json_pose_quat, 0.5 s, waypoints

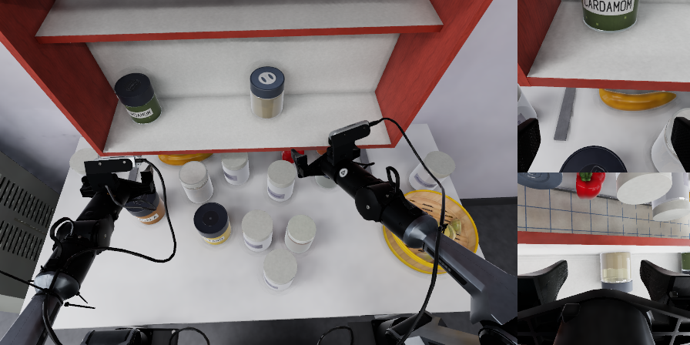R 397 -136 229, 83 35 -43, -37 93 4, 96. L 352 302 221, 87 4 -50, 4 -100 0, 96. Camera -5 1 803, 51 -1 -86, -3 -100 -1
{"right": {"position": [0.397, -0.136, 0.229], "rotation": [0.520, -0.148, 0.833, 0.117], "gripper": 0.096}, "left": {"position": [0.352, 0.302, 0.221], "rotation": [0.011, -0.865, -0.017, -0.501], "gripper": 0.096}}

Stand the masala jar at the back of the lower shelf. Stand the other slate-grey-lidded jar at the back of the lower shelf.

{"right": {"position": [0.336, -0.216, 0.129], "rotation": [0.507, -0.031, 0.860, 0.034], "gripper": 0.097}, "left": {"position": [0.281, 0.313, 0.137], "rotation": [0.014, -0.867, -0.032, -0.497], "gripper": 0.097}}
